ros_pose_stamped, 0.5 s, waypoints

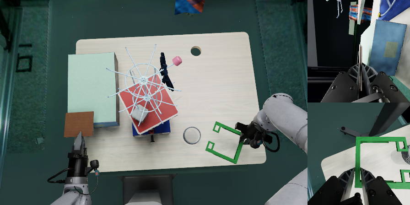R 231 -391 80, -30 26 -92, 43 90 11, 12. L 283 233 150, 99 -2 -10, -10 -11 -99, 4. Camera 149 -38 1163, 23 -1 -97, -5 -100 0
right_pose: {position: {x: 0.2314, y: -0.3913, z: 0.0802}, orientation: {x: -0.207, y: -0.957, z: -0.096, w: 0.179}}
right_gripper: {position: 0.0118}
left_pose: {position: {x: 0.2834, y: 0.2326, z: 0.1500}, orientation: {x: -0.546, y: 0.501, z: -0.505, w: 0.443}}
left_gripper: {position: 0.0039}

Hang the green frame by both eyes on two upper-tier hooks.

right_pose: {position: {x: 0.2334, y: -0.3779, z: 0.1050}, orientation: {x: -0.173, y: -0.961, z: -0.130, w: 0.172}}
right_gripper: {position: 0.0000}
left_pose: {position: {x: 0.2699, y: 0.2507, z: 0.1615}, orientation: {x: -0.572, y: 0.498, z: -0.511, w: 0.403}}
left_gripper: {position: 0.0000}
